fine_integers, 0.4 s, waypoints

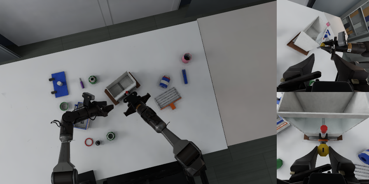R 405 -65 101, 48 25 -84, 45 -89 0, 33. L 397 60 196, 18 -82 -55, -50 -55 67, 60. Camera 237 -64 1499, 15 -3 -99, -22 -98 0
40514,-6486,10129,-28131,-6725,-8284,3340,39673,6018,19550,21381,-4726,4958,5992

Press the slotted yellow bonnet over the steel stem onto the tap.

40505,-6498,9390,-28054,-6837,-8218,0,39618,6018,19578,21417,-4791,4997,6020
